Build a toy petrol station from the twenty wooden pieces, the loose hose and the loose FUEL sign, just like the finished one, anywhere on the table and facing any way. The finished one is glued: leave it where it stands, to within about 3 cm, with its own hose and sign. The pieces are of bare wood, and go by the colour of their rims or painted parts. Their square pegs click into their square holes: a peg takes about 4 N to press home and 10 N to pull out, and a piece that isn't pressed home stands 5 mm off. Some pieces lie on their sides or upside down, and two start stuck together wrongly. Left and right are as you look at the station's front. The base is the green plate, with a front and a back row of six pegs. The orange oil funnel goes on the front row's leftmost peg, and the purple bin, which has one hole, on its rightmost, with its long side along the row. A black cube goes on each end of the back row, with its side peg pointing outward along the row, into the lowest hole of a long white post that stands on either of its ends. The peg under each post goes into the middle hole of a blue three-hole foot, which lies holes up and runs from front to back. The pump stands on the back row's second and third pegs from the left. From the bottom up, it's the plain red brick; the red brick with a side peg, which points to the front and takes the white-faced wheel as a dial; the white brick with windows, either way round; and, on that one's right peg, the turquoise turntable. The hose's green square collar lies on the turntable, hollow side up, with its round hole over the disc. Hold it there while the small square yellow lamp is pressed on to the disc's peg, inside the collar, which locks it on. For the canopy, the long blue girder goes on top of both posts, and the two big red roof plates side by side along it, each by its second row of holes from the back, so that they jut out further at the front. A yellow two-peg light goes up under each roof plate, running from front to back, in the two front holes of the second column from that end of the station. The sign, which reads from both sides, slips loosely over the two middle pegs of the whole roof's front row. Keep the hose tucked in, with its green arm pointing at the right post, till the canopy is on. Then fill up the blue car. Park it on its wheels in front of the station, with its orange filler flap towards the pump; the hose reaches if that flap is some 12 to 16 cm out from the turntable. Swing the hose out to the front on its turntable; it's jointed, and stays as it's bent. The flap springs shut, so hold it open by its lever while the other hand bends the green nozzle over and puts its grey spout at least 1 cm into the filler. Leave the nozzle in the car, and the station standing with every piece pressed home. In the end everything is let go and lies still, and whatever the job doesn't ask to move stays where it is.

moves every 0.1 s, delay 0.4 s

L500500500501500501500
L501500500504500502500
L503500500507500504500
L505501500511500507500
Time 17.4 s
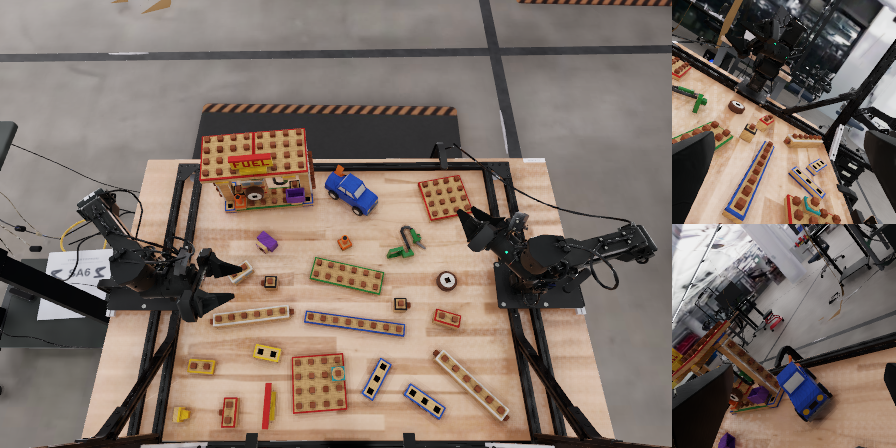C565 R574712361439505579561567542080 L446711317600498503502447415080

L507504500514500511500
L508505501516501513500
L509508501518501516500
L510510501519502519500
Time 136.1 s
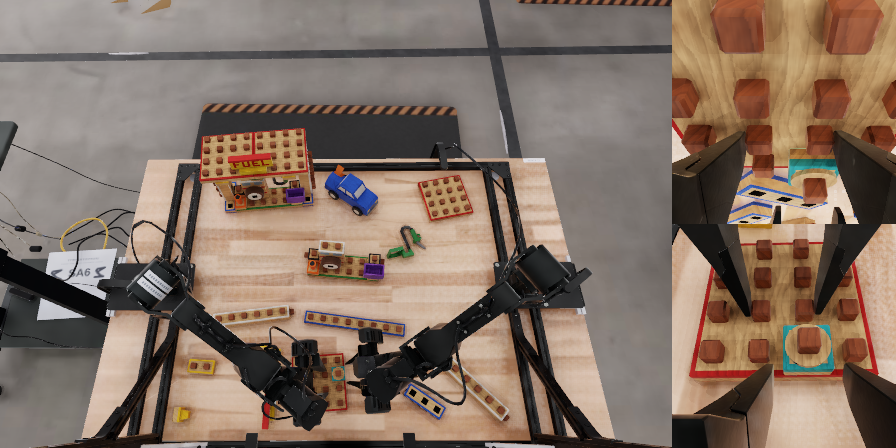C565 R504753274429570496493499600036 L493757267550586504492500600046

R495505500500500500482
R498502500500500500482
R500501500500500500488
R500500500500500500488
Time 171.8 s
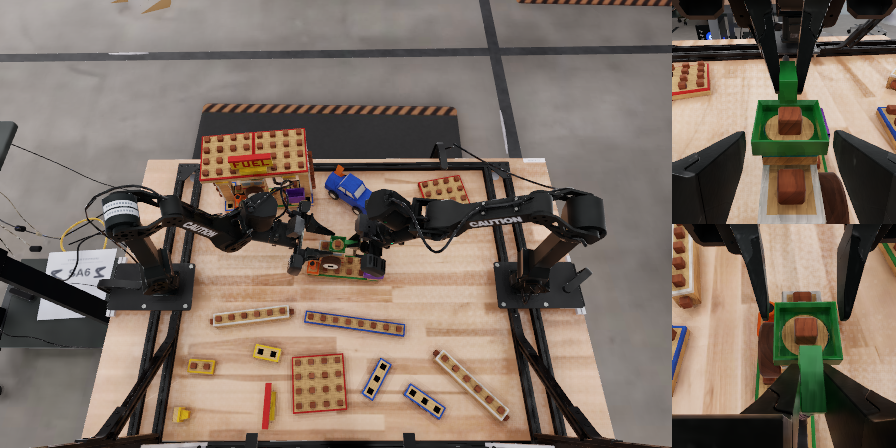C565 R507729346429570507509500600010 L496730347596527491490500400046

L492479487500500508510
L496460474500499516510
L498451467500499521507
L498450469500498520500
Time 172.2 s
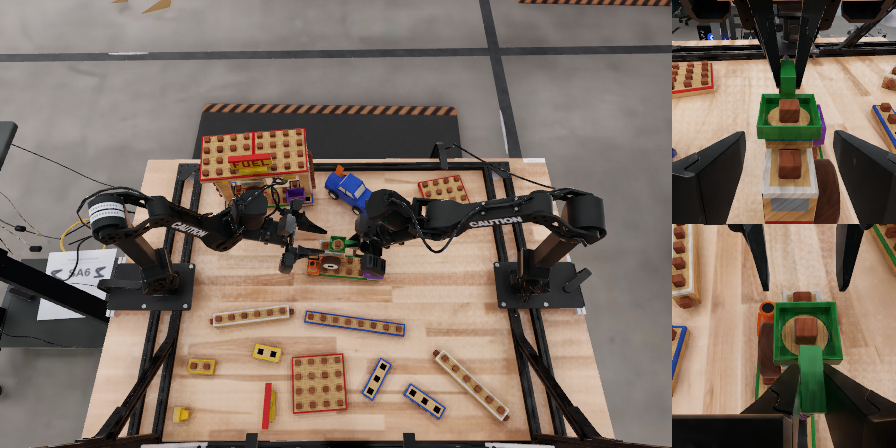C565 R507729346429570507509500600010 L491728348596527491490500400046

L497450468499498520500
L497450468499498520500
L498449467500499520500
L498451467500499520500
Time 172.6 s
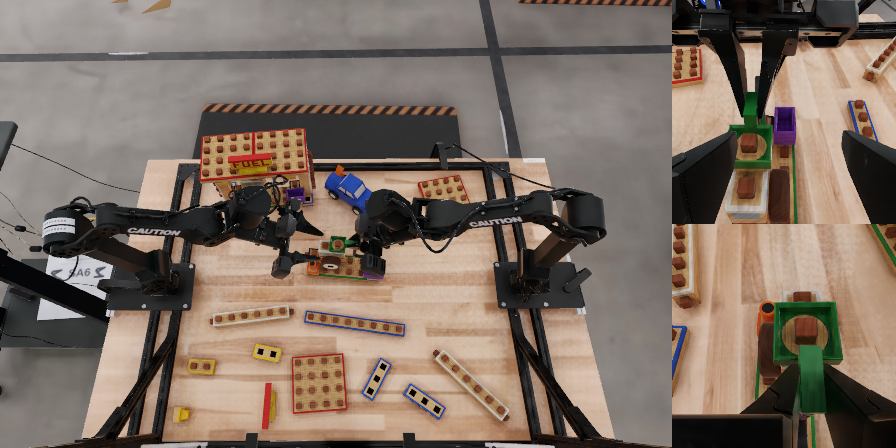C565 R507729346429570507509500600011 L490711337586550492491498400056

L497451468500498520500
L497452469499498519500
L499470481499499511500
L500490494500500504500
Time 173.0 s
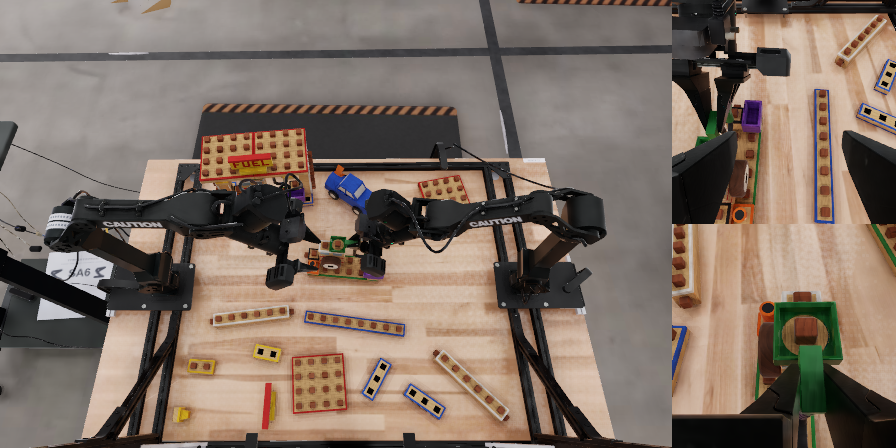C565 R507729346429570507509500600011 L490692325572569492494495400056

hold
hold
hold
hold
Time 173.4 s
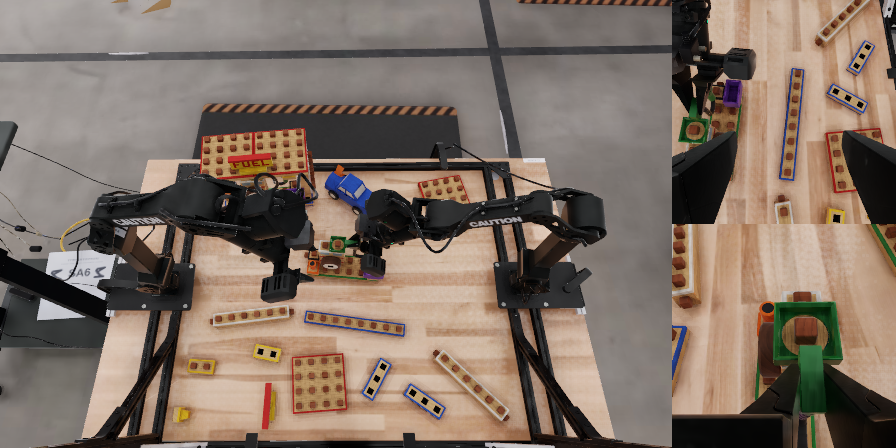C565 R507729346429570507509500600011 L489677315557582493497494400056

L500509491498501503500
L498531468494504511500
L491560437489508522500
L475584412485509533500
L451599400486508543500
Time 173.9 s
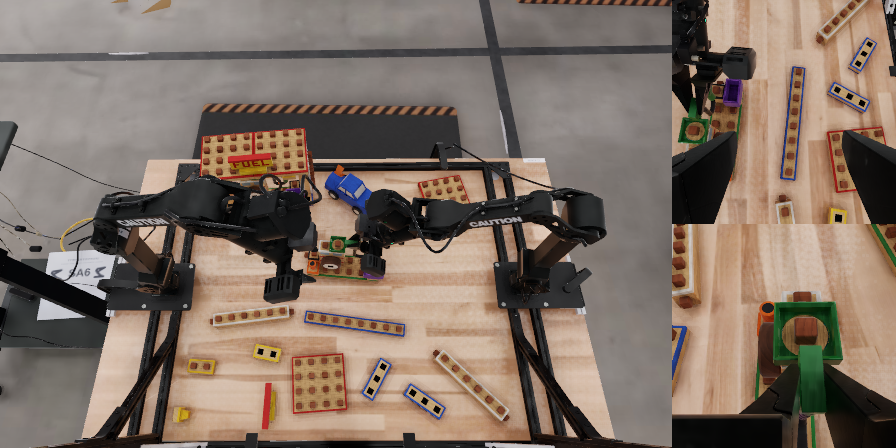C565 R507729346429570507509500600011 L489678315556583493497494400056

L424603400492506549500
L400598412499504552500
L386586433507501551500
L385570456514499547500
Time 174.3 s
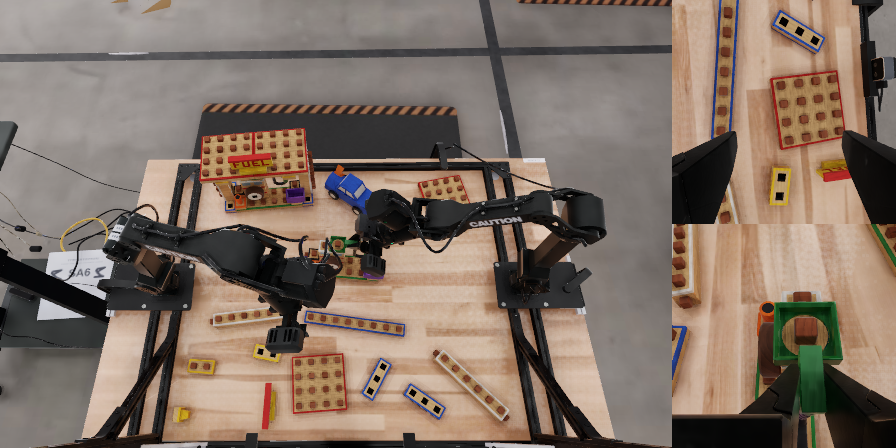C565 R507729346429570507509500600011 L483703289524594475493476403056

L397552477517499539500
L419536492517499529500
L451520498511499516500
L481508500505499506500
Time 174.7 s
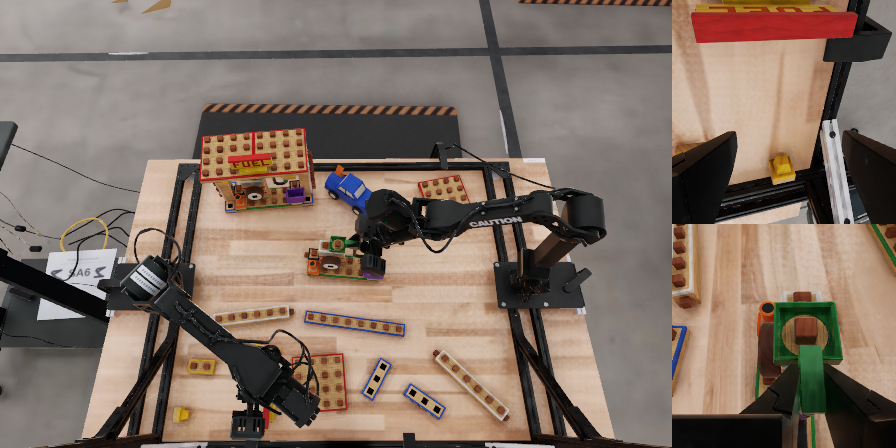C565 R507729346429570507509500600011 L444740256458587476507477403056

L497501500
hold
hold
hold
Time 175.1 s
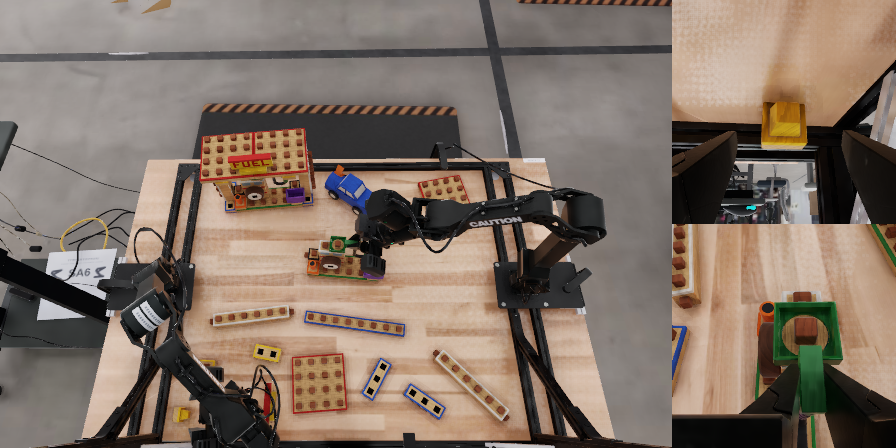C565 R507729346429570507509500600011 L416753252430571490514499401056

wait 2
L496504500500504500492
L491508500500509500492
L490509500500509500494
L491509499500504500500
L491510499
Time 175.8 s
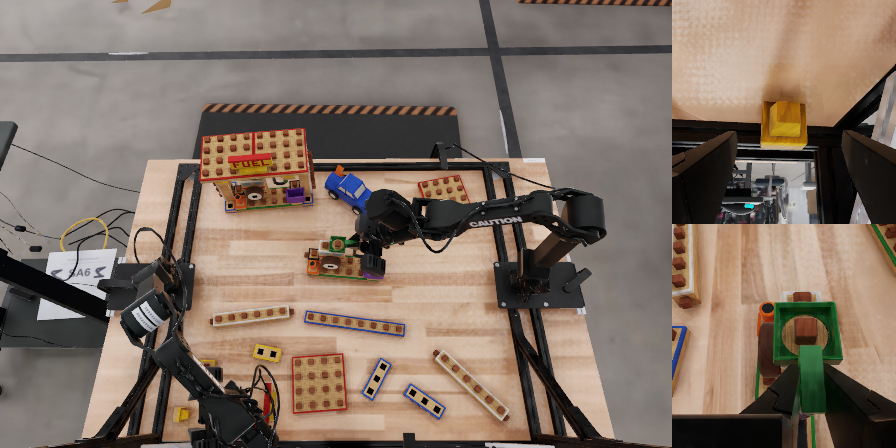C565 R507729346429570507509500600011 L416753252430571491513499401054

L489511500
L489511500
L493507500
L498502500500500500470
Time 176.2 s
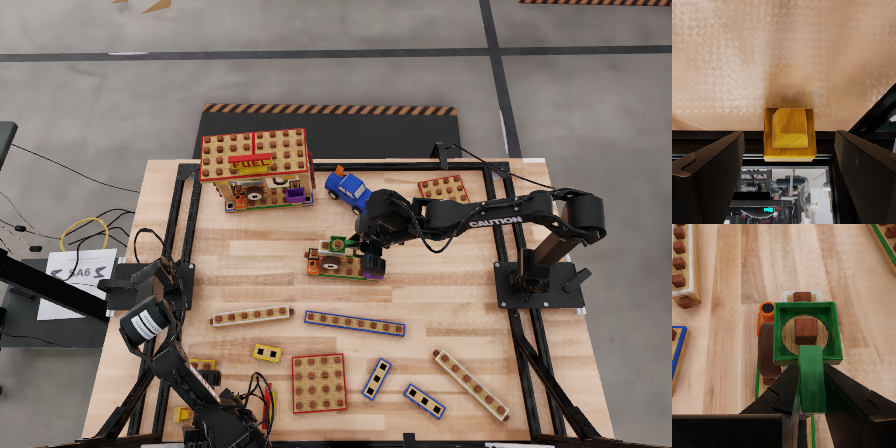C565 R507729346429570507509500600011 L412756252429571496504499400048

L500500500500500500470
L500500500500500500481
L500500500500500500488
L500500500500500500488
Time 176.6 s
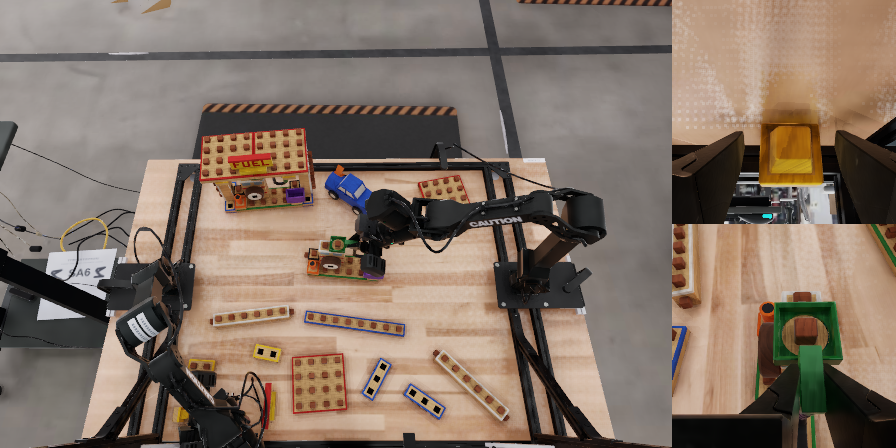C565 R507729346429570507509500600011 L409760252429571497504499400043

L500500500500500500488
L500482500
L500465500
L501453513499501492490
L501451526499501484490
L501451533500501480490
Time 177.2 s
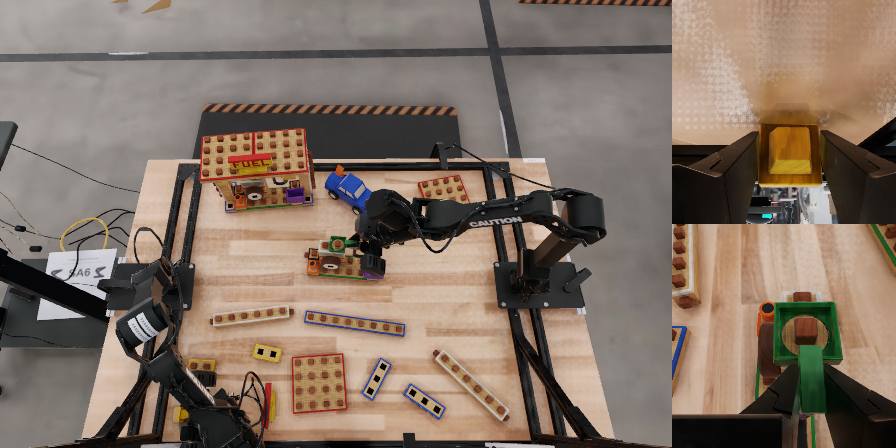C565 R507729346429570507509500600011 L409758252429571497504499400031

L501451534500501480490
L500470520500500488490
L501490507500500496490
hold
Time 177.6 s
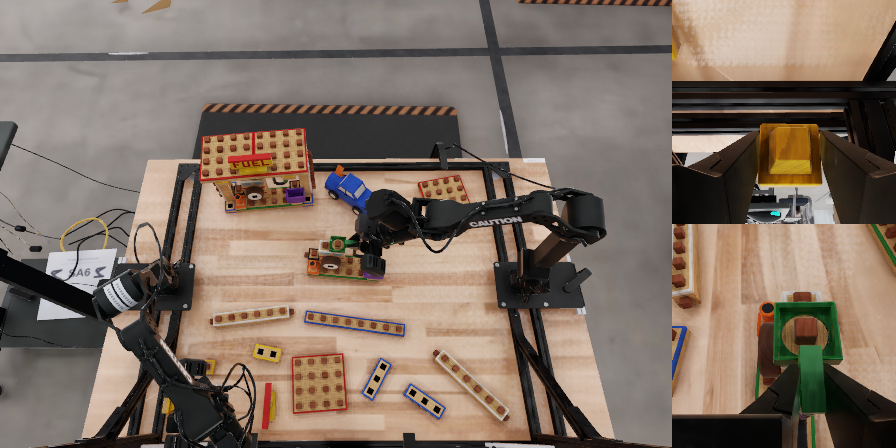C565 R507729346429570507509500600011 L409738259443582497503498400031

hold
hold
hold
L509502502497500498490
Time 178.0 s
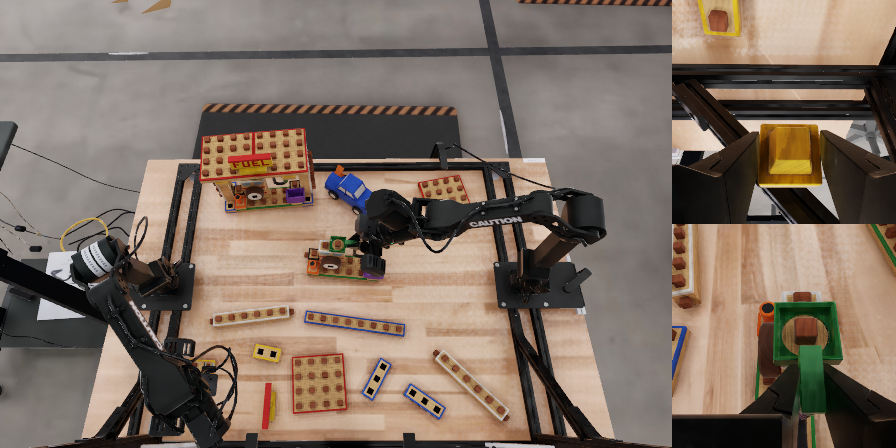C565 R507729346429570507509500600011 L409730265451587497502498400031

L533503507491499491490
L561504518485498482490
L579503530483498474490
L580501541486498471490
L568498543492498474490
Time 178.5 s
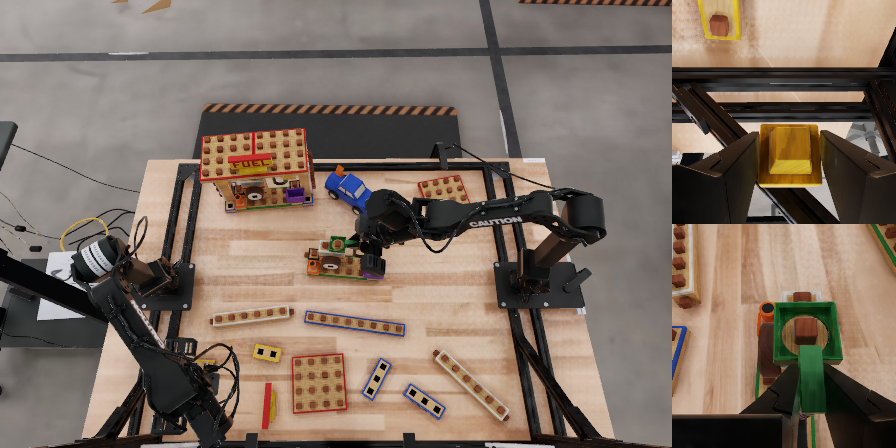C565 R507729346429570507509500600011 L414731266454589492503493400031

L543498532497499482490
L517498514499500492490
L503500503
hold
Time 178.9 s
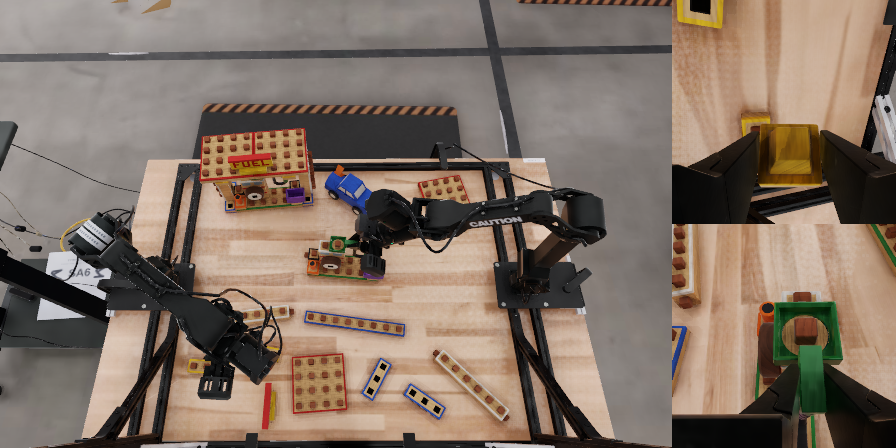C565 R507729346429570507509500600011 L441732278485596475500475403031

hold
hold
L506500502499500498490
L521500508498499493490
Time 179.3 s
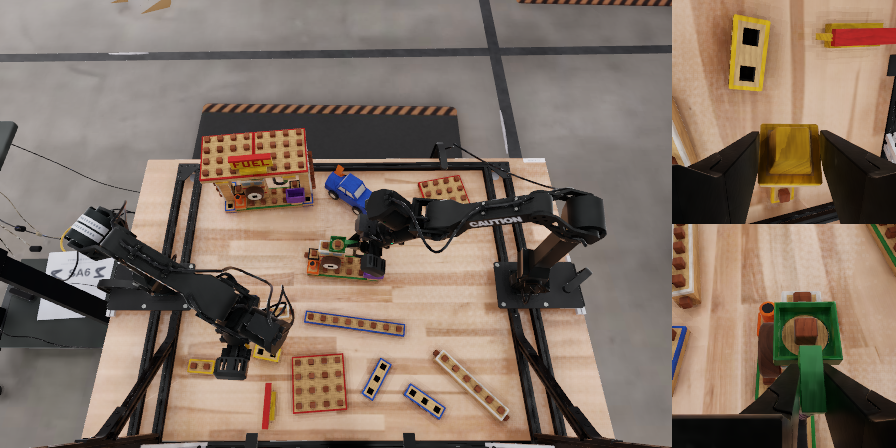C565 R507729346429570507509500600011 L448731284496596473497473404031

L543499518496498487490
L561497531496498480490
L573494546498498474490
L577490562502497471490
L573487577506496470490
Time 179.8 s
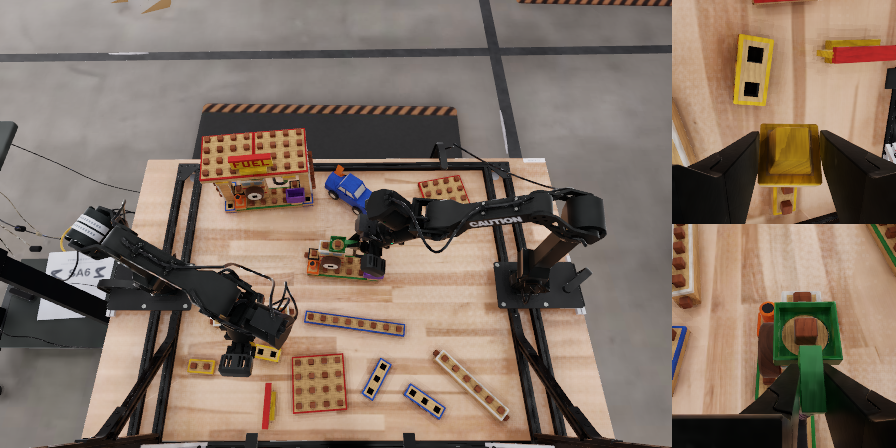C565 R507729346429570507509500600011 L453731286502596471496471404031

L563483585510496471490
L550481587513495473490
L536481580514495478490
L523485564513495484490
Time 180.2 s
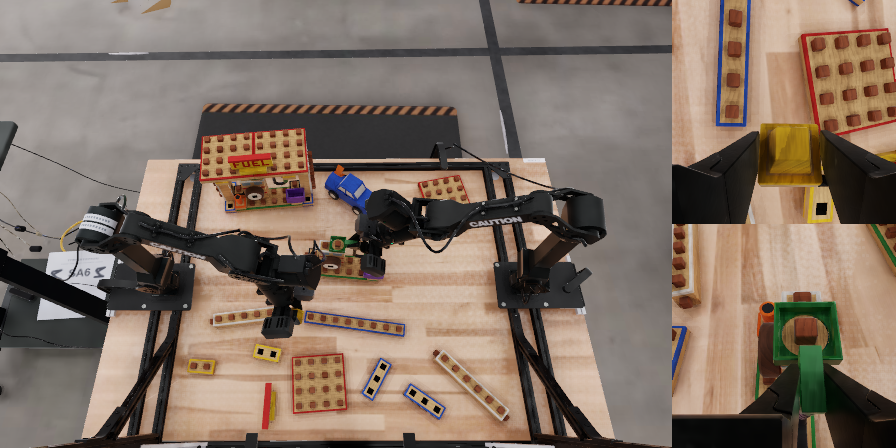C565 R507729346429570507509500600011 L481729307536588471489473404031

L512490542509497491490
L504496516503499496490
L501499503
hold
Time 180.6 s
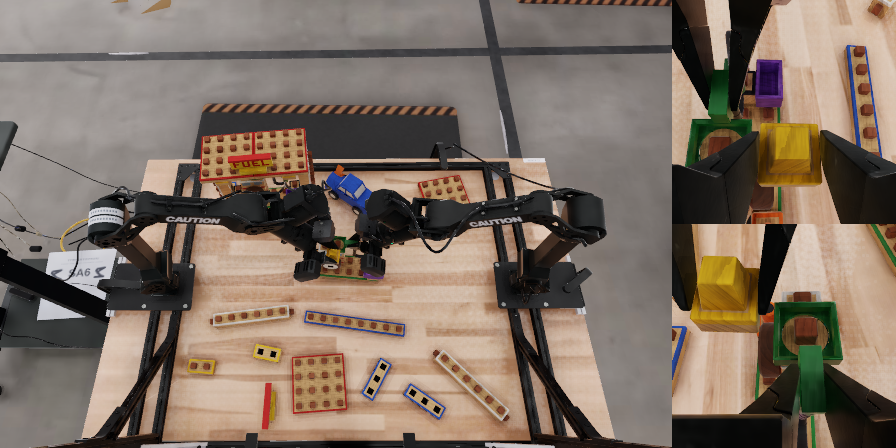C565 R507729346429570507509500600011 L500721342568573490490496401031

hold
hold
L500504500
L500509499
